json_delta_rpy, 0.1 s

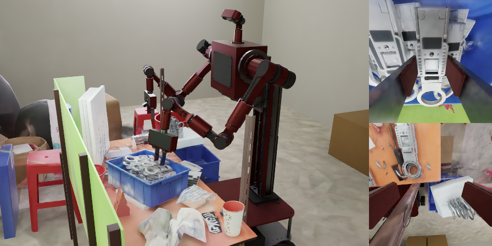R 394 -433 166, 0 -2 -100, 0 -100 2, 92. L 528 235 149, 21 13 -97, -45 89 2, 38. Camera 940 1741 917, -32 -88 -34, -94 34 0

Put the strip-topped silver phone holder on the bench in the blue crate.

{"left": {"position": {"x": -0.7, "y": -0.9, "z": 5.7}, "rotation": {"roll": -0.1, "pitch": 0.1, "yaw": -0.1}, "grip": 0.57}}
